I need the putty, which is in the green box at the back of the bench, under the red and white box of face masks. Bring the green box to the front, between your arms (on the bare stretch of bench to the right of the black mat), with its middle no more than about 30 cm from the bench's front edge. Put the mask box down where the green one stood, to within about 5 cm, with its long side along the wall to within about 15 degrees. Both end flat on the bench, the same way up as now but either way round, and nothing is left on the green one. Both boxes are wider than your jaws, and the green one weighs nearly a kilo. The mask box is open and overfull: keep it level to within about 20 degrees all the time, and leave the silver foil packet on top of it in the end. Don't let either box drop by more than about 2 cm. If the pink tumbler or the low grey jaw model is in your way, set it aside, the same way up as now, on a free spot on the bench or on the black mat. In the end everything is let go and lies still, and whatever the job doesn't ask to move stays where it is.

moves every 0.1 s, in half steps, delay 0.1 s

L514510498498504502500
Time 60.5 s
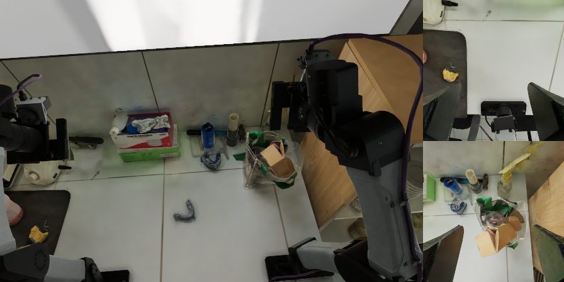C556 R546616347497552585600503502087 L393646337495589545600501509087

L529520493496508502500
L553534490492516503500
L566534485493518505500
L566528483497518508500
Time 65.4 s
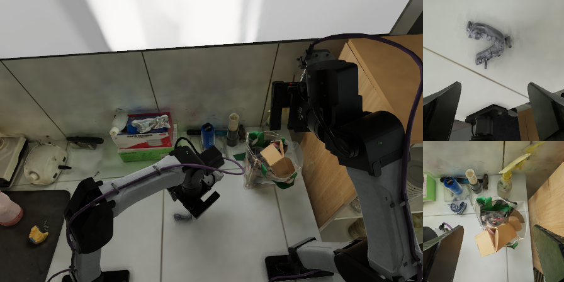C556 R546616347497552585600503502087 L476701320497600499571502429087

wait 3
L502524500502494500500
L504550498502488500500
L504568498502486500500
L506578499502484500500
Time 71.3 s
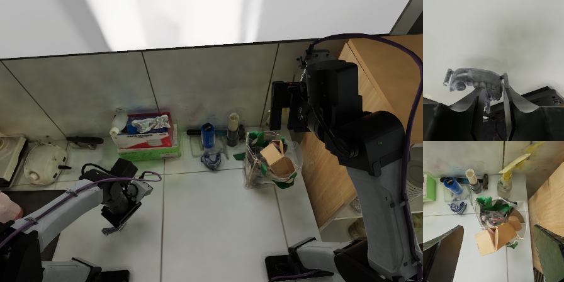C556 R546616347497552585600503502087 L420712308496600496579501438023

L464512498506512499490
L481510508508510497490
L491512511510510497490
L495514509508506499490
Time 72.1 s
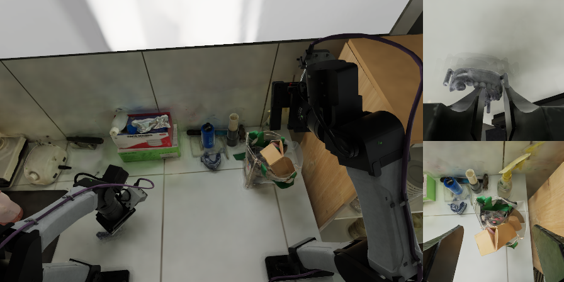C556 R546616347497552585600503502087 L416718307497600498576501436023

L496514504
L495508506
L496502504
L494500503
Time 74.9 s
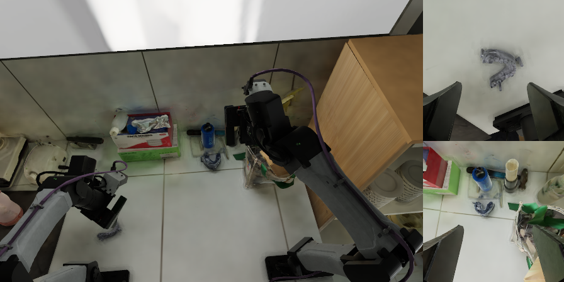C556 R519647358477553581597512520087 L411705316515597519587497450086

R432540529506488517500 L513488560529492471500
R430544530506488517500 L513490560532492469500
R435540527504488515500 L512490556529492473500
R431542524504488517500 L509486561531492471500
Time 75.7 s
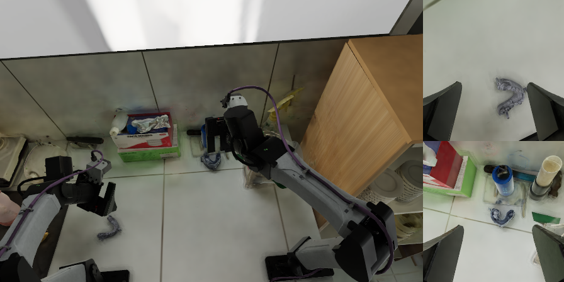C556 R504666364466552578594519528087 L408704328530586542591488460086

R437540521506488517500 L509484567530488469500
R435548521504488517500 L508486571530488467500
R433548523506488517500 L507482579530486467500
R437540519506488517500 L506482573530488469500
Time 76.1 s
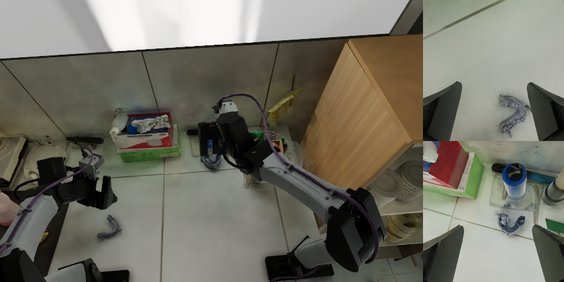C556 R497675368461550577592522532087 L407704335535576554592482466086

R436548517504488515500 L503480581532486469500
R433548519504488517500 L500478587534486468500
R438542517504488517500 L499478582530488469500
R440550515504488515500 L496474588532488469500
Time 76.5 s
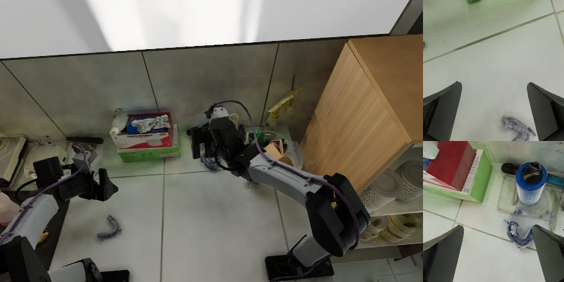C556 R490685370456549575590525536087 L406704344537566565593475472086

R442544516504488515500 L496470590534488470500
R440542515504488515500 L496470586533490472500
R453528509505490513500 L501472566527494477500
R459520505505492513500 L501470561524496481500
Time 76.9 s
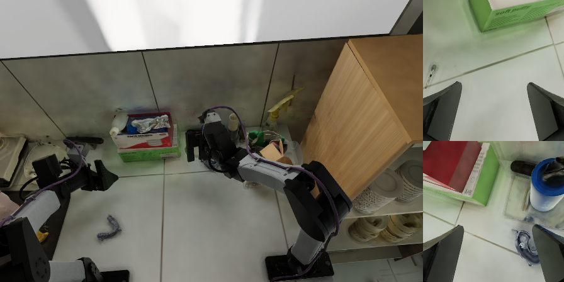C556 R484694373452548573587528540087 L404703353538556574592468477086

R463516504505492513500 L502470555524496483500
R463520504503492512500 L500476550522496482500
R466526500501494508500 L501478546520498484500
R470524499501494508500 L501480540518498486500
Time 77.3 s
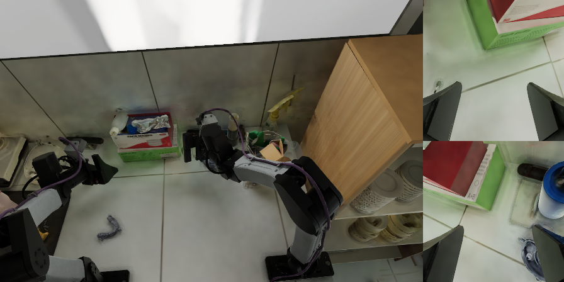C556 R481696374449545573586530542087 L403702358538549579591465478086

R472518499501494508500 L502480536515500488500
R474516501501494508500 L502480534515500488500
R474518499499494508500 L504482533515500488500
R474518499499494508500 L502482534515500488500
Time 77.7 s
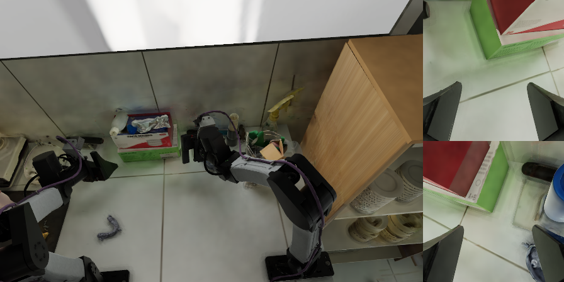C556 R479699375447545573585531543087 L403701361537545581590462479086

R478512498501494506500 L505484529513502489500
R480504498501496506500 L506486521511504491500
R482500498501496506500 L506486517511504493500
R482500496501496506500 L506486515509504495500
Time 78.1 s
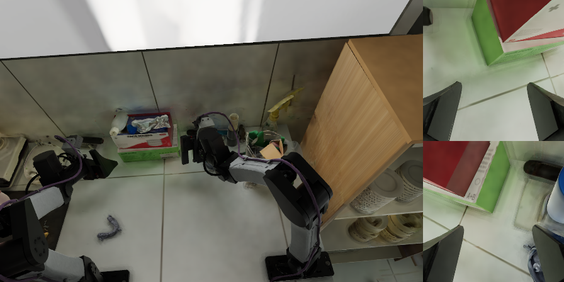C556 R479700375447544572585531543087 L402701363537542583590461479086

R482502496501496506500 L507488513509504495500
R484502496499496506500 L507490513507504495500
R486504496 L507490513507504495500
R492502497 L505492509506504497500
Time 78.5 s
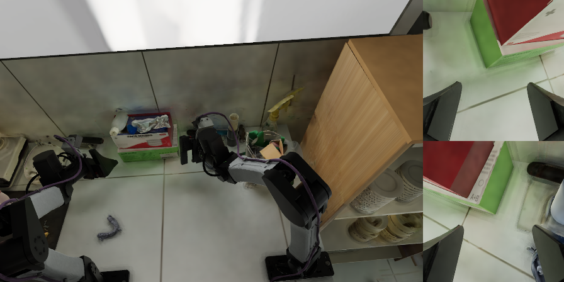C556 R477700375445543572584533544087 L403701364539540583589459478086

R494500499 L501490508
L499492506
L500496504
hold
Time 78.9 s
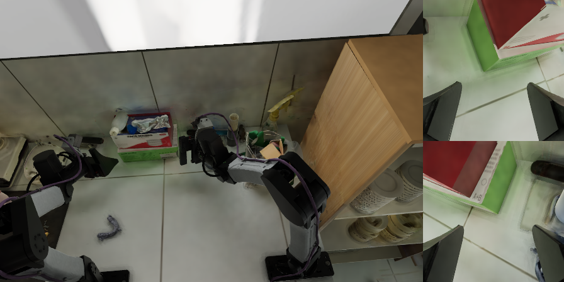C556 R476701375444543571583534545087 L403699364540538583588459476086

hold
hold
R497502506502500496460 L499504508500500502460
R495508511505500494460 L498508514500500502460
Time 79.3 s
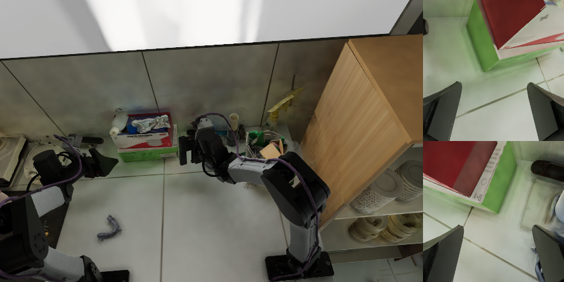C556 R476701375444543571583534545072 L403700365540538583588459476072

R483520528509498489460 L500518536500500502460
R473524547516496486460 L500520554502500502460
R465526564524494481460 L500526574504500502460
R464526568527494479477 L505528581504502504478
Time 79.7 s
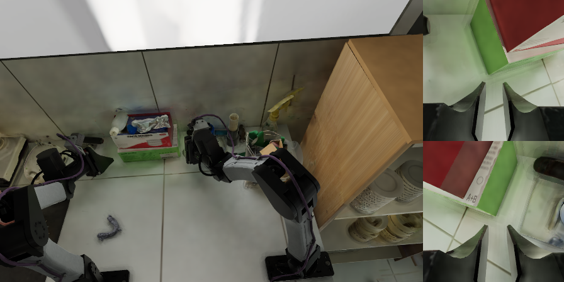C556 R473708379445545570583528547002 L403705370542539582587457476000

R475514558524496481500 L503518567506500505500
R480504552522500484500 L503514561506498505500
R485494547519502488500 L504512553506496505500
R485492547517504492500 L508514553503496506500
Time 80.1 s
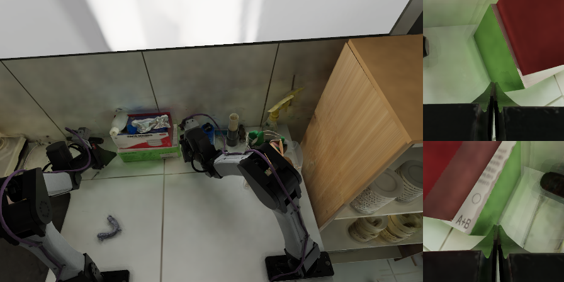C556 R468713385445544571583520553000 L404710379544538581586457473000

R492492535513504493500 L506510539503496506500
R492492533511504495500 L511506531502494504500
R488488533508502497500 L511502525502494504500
R486488533508502497500 L515504526502494504500
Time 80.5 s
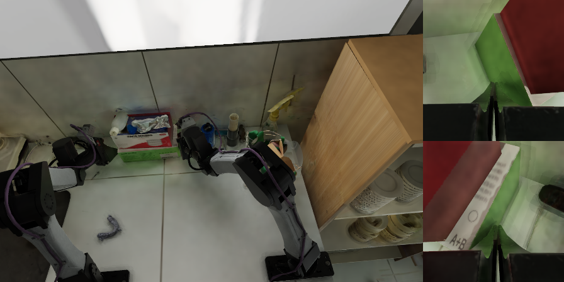C556 R467714389447544573584515552000 L406711382544538581586458473000

R487486527506502499500 L514504522502494504500
R484482516506498501500 L510502517502496504500
R479478510506496505500 L515500512502500502500
R475476505506494505500 L519498510
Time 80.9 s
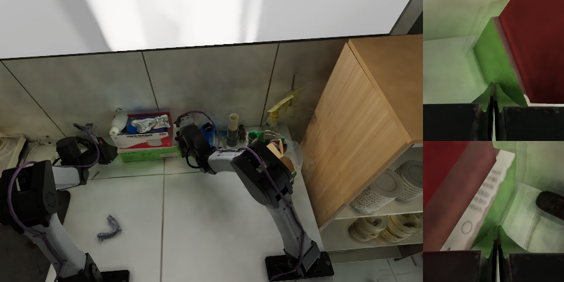C556 R466715390448544573585514551000 L407712384543538582587458474000

R472474503505492507500 L523498509500504500500
R472474503505492507500 L521498508
R472472503506492505500 L521498508
R473472503506492505500 L521498508
R473472503507492507500 L521498508
R474474501507492507500 L521498508
R474474501507492507500 L519498506
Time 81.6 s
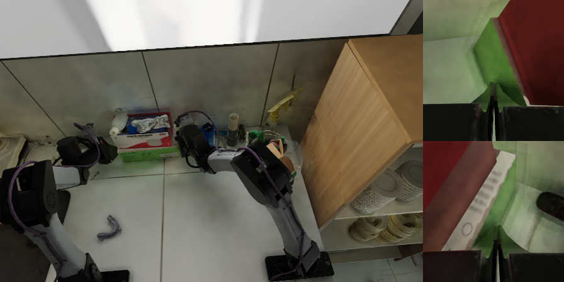C556 R466715391448544573585514551000 L407712384542538582587459474000

R474474501507494507500 L520498502
R474474501505494507500 L518496500
R476474499505494507500 L518498498
R478474500505494507500 L516498498500506496500
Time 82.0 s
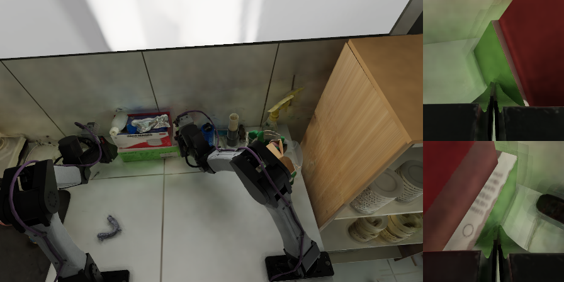C556 R466715391448544573584513552000 L407712385541539582588460475000

R478474498505494509500 L517498496500506496500
R478476498505494509500 L515498496500506496500
R478476498505496509500 L515498496500506496500
R480476498503496508500 L515498496500506496500
R480476498503496508500 L515498496500506496500
R480476498503496508500 L515498496500506496500
R480476498505496509500 L515498496500506496500
R480476498503496508500 L515498496500506496500
R480478498503496508500 L515498496500506496500
R480476498503496508500 L515498496500506496500
R480476498505496509500 L515498496500506496500
R480478498505496509500 L515498496500506496500
R480478498503496508500 L515498496500506496500
R465468488505490513500 L529494491499510494500
R450458480504484517500 L542492489499516492500
R444464458502478516500 L562498467494522485500
R439472435498474516500 L581504445488530481500
R451470414498474516500 L587504421488528481500
R462470391498474516500 L594504396488528481500
R475470366488472517500 L603504371478524477500
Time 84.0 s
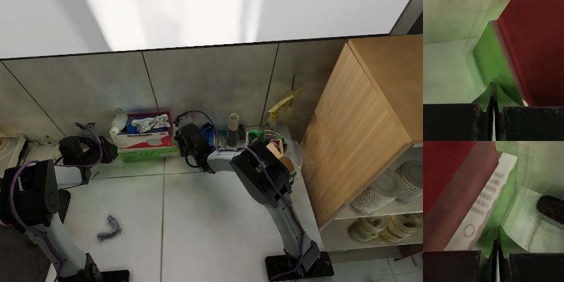C556 R466715390447542574584513552000 L408713382541538583588461475000

R469470380486472515500 L597502390478526477500
R470470378480472516500 L593498392473522475500
R464468387478472518500 L585496405475522475500
R475468368470470519500 L590494383467518472500
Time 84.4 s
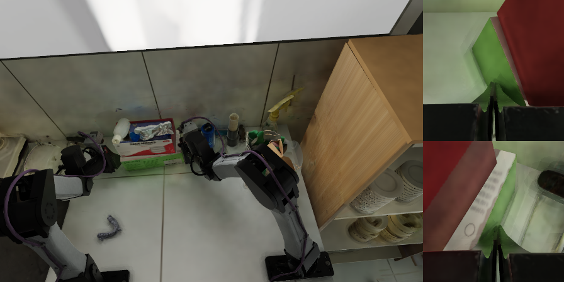C556 R470715382447546572584514552000 L413713372540543581588458479000

R478468357464468520500 L591492373463516470500
R477468363464466520500 L588492383465516470500
R478468359461466522500 L584490383463512470500
R480468357459466524500 L582486382463510468500
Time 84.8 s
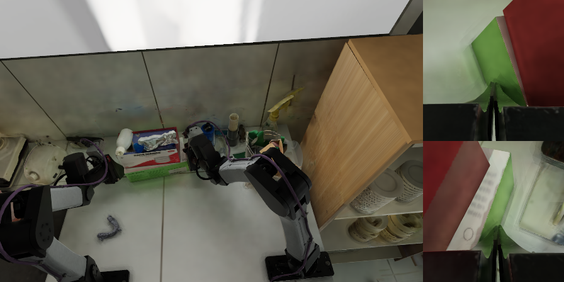C556 R475715372446553565583521552000 L418714361539552576587452488000

R477468363461468524500 L577486390467510470500
R482468359457468523500 L577484388467508468500
R486466356455468525500 L577480390467506468500
R483466363459468526500 L572478401473506469500
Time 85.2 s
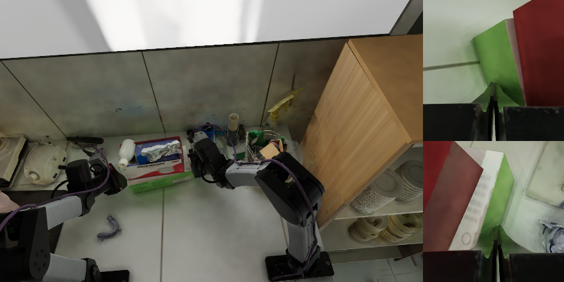C556 R479714362444561556581528551000 L422714348538562569586449500000

R488466358455470527500 L572478397472504467500
R490466356452472529500 L570474399472500467500
R487466368454474529500 L564474411478502467500
R493466362452476529500 L565472409476500467500
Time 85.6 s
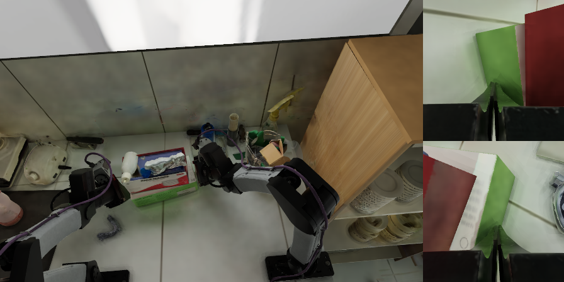C556 R483714351441567546579536549000 L427714334537571561584447511000

R496464359448476528500 L564468413476498465500
R495464369453478527500 L561466426480498467500
R497464363457480527500 L561464426485498468500
R500462361461482528500 L558462430493498469500
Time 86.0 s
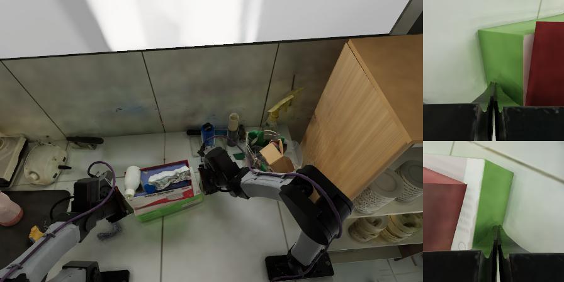C556 R487714341440571536578543545000 L432714322537578551582447522000

R496462371467482526500 L552460448501498470500
R495470405473486523500 L530464481507494477500
R492474445480494520500 L510466519514488483500
R500480468486500515500 L496468540519486490500
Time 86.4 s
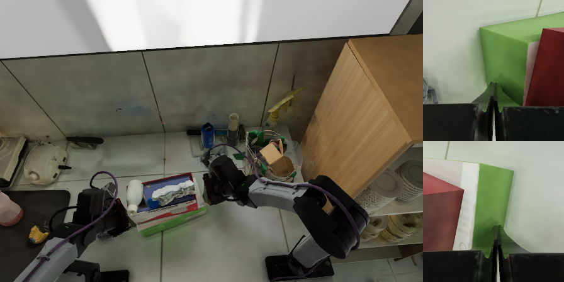C556 R490714332439572531577546544000 L435714313538580546581447526000

R509484477489504511500 L483470546523484497500
R528480481489504511500 L463466542525484497500
R548476483489504511500 L445462538525486497500
R550470484487504511500 L443454538515476492500
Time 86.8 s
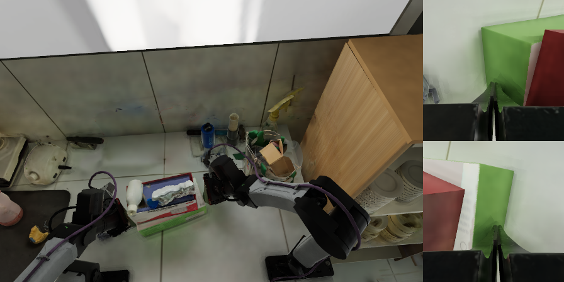C556 R490711333436570531575549544000 L432713314537579549578445530000

R553480480485506504500 L452452529501474488500
R559504476481508494500 L458462515487470488500
R563514475475510489500 L456476501473464487500
R565514477474512485500 L457488491464460484500
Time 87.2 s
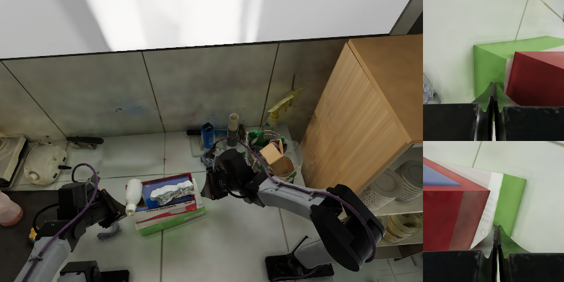C556 R490703333428563530569556546000 L429703321538574556569437536000

R565512479474512483500 L455492487460456483500
R563510481474514483500 L457492485460454483500
R570518484472518479500 L461488486460454483500
R574526484471522475500 L465486486460454483500
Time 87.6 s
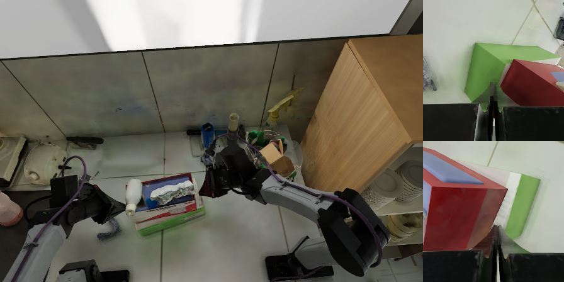C556 R489696332424560526564561546000 L426700322537579549554438557000

R574528486471522475500 L465488486458454483500
R572526486471522475500 L468490484458452483500
R572526488471522475500 L470490483456452483500
R568524486471522473500 L474488483456452481500
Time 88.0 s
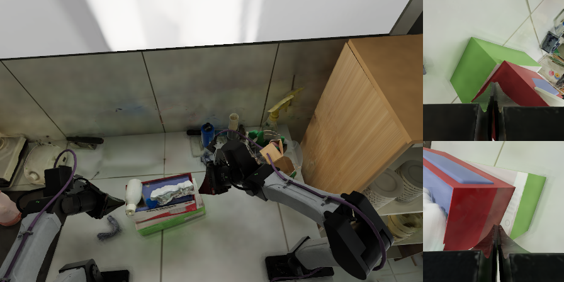C556 R489692332424560523564564543000 L425695324538582543536444575000

R566526485471524473500 L472488483456452481500
R566526485473524473500 L472488483456452481500
R566528483473522473500 L474488481456452481500
R564526483473522475500 L474486479454452481500
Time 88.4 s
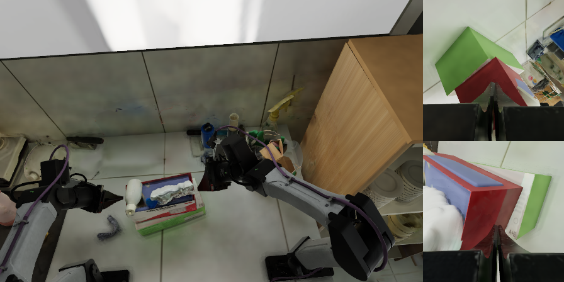C556 R488687332424561522564566539000 L424691326540584537516454587000

R562526483471522475500 L474486479454452481500
R564534483473520473500 L475496475463462488500
R566542485477520473500 L477506471470472495500
R568552486479518471500 L479512469478482498500
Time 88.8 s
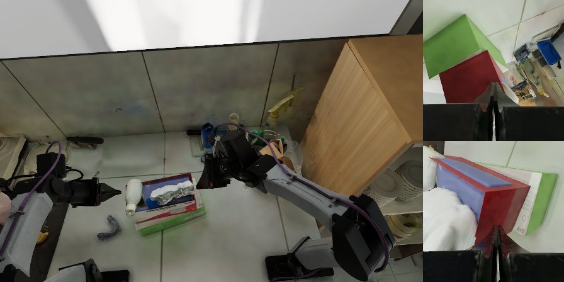C556 R487683331424561521564568535000 L423688327542585532499465594000

R568554486479518471500 L477512471482486500500
R566554485481518472500 L477512473486488502500
R566552487481518474500 L477510475487490505500
R562552489483518474500 L480510478489492505500
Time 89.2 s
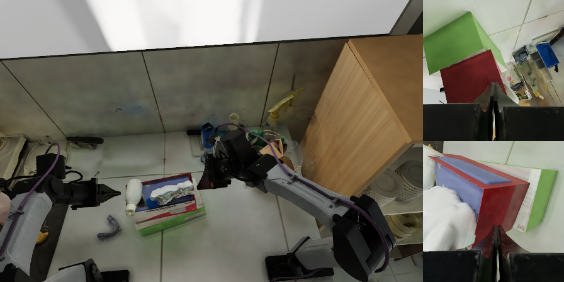C556 R489683331425562521565568533000 L422688326542585531494469595000

R554554488483516474500 L486508480491496505500
R542554483485510476500 L489506487495498506500
R532544482486506482500 L493506491
R522528486489504487500 L494502495
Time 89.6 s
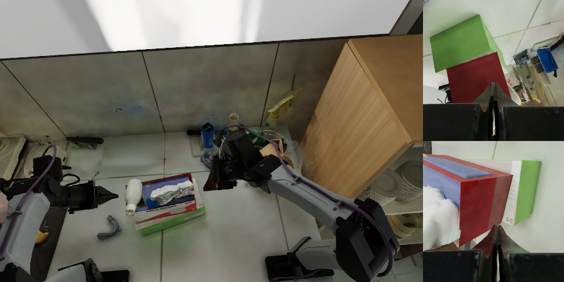C556 R494688330431569522572564526000 L421689324541587528492473596000

R511514491495502493500 L496502498
R502504496
hold
hold
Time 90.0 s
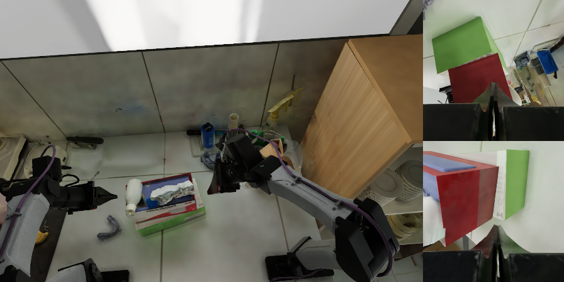C556 R496690329434572521575562524000 L421689324540587528493472596000

hold
hold
hold
hold
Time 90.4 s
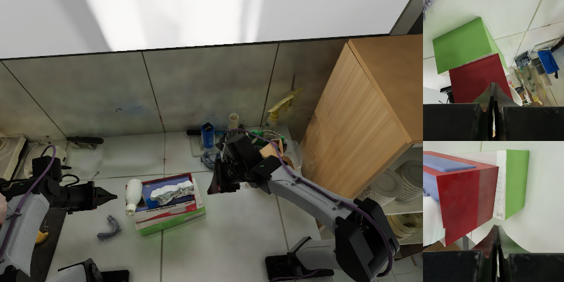C556 R496690329434572521575562524000 L421689324540587528493472596000

R478500502500494502500 L517504496500494500540
R459502505500488500500 L531506491500490500540
R459502509500490500500 L529506493500488500533
R448498514502488502500 L530502499500486498505
R448488516506488505500 L525504507500482498500
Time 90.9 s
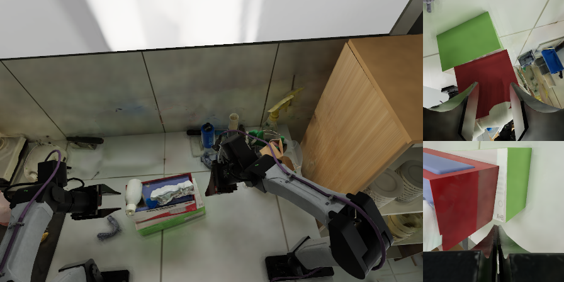C556 R493693329435574517576561524000 L424689320539588529491473596042

R443486520507486507500 L527506507500484498500
R448486518507488507500 L523504509502484500500
R452488517507488507500 L517502512502484500500
R460486516507490507500 L511502513502486500500
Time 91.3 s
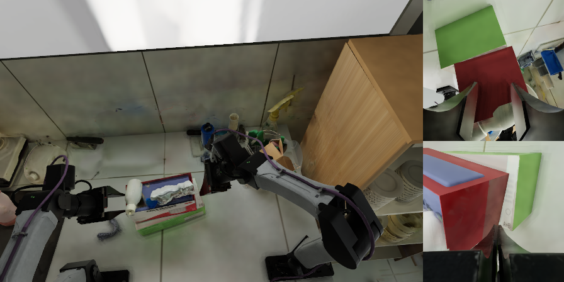C556 R489693330435574514575561527000 L429690319537588530487473595043

R460482514507490509500 L511500513502490496500
R460478512507490511500 L513496513503494494500
R459476509507490513500 L517494514505498492500
R457474507507488513500 L521492512505500492500
